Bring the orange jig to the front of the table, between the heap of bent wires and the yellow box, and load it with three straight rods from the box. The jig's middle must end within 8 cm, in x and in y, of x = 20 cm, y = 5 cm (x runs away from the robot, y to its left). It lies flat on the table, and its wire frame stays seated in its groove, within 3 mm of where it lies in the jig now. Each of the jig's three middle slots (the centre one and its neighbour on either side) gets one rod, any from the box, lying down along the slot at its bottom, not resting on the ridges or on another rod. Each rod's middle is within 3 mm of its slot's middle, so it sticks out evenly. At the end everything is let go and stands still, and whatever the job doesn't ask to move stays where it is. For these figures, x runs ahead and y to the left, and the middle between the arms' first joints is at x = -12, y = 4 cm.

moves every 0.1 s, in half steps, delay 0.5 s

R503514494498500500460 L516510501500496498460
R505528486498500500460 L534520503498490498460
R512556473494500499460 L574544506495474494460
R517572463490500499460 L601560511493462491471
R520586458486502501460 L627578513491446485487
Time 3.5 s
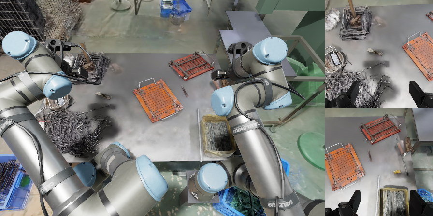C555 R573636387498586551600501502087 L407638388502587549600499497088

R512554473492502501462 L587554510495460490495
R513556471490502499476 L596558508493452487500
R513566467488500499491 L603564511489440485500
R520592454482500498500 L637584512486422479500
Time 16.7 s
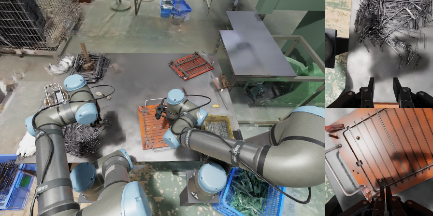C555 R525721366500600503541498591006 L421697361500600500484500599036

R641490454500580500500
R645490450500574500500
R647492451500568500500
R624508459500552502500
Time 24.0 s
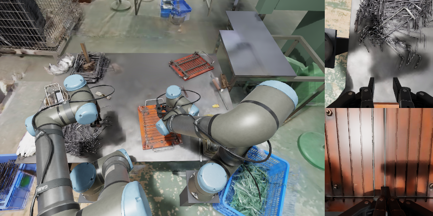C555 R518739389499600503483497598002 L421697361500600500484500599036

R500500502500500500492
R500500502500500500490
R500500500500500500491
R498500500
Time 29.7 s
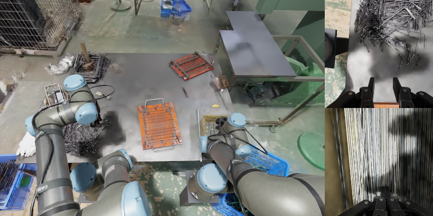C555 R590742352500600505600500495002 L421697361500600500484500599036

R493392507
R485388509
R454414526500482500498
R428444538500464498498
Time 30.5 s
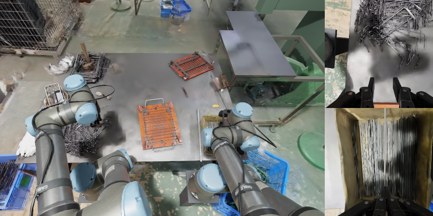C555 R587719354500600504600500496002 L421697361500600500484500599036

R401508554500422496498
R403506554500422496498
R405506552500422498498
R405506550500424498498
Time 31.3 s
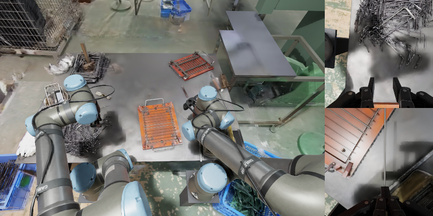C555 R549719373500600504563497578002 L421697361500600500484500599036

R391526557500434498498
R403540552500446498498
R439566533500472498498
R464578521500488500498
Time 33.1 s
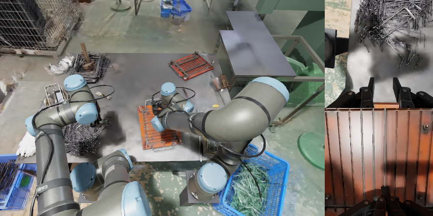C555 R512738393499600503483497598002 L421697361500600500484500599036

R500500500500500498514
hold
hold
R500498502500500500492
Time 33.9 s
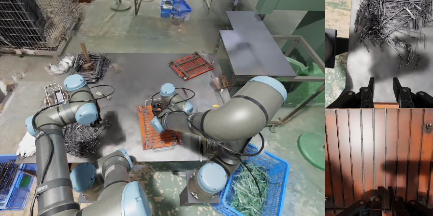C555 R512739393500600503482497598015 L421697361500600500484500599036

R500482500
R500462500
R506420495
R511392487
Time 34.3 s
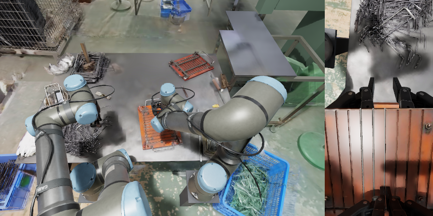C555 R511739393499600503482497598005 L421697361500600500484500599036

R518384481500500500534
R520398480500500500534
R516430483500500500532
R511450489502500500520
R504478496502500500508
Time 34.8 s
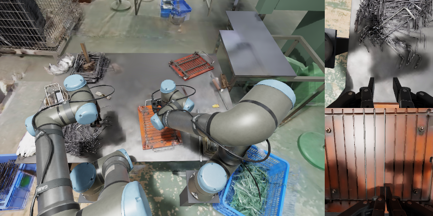C555 R513727392500600502482498598005 L421697361500600500484500599036

R500490498
hold
hold
hold
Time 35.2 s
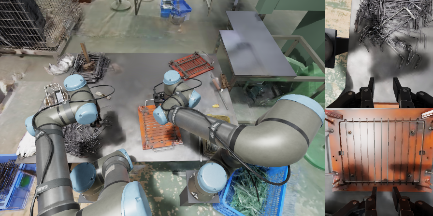C555 R515713389500600502482498598035 L421697361500600500484500599036

hold
hold
hold
hold
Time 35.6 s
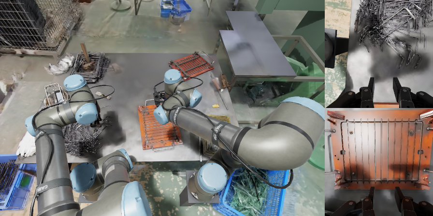C555 R516711389500600503483497598039 L421697361500600500484500599036

hold
hold
hold
hold
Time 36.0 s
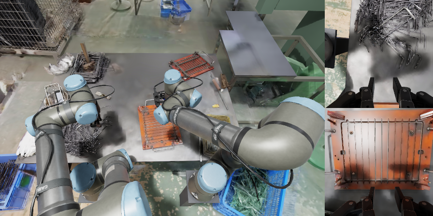C555 R516711389500600503482497598039 L421697361500600500484500599036

hold
hold
hold
hold
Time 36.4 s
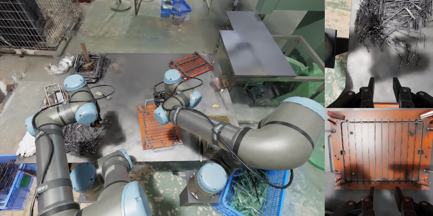C555 R516711389500600503482497598039 L421697361500600500484500599036

done
